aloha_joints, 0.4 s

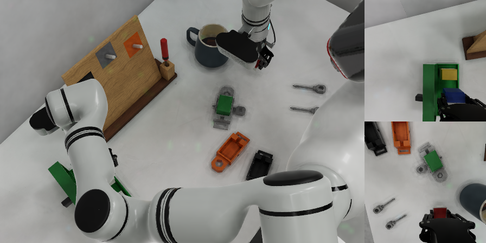R joints 55 94 41 69 60 -82 -218, 335 -220 64, 2 -21 -98, 100 0 1, 34. L joints -50 -90 -62 -59 -62 83 163, 389 254 79, -2 1 -100, -16 -99 -1, 48. Camera -31 463 1079, 33 -37 -87, -75 -66 0
[-0.880, -1.562, -1.088, -1.032, -1.082, 1.451, 2.841, 0.77, 0.967, 1.634, 0.718, 1.196, 1.052, -1.427, -3.811, 0.54]

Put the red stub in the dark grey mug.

[-0.880, -1.562, -1.088, -1.032, -1.082, 1.451, 2.841, 0.57, 0.916, 1.427, 0.886, 1.324, 1.196, -1.384, -3.964, 0.36]
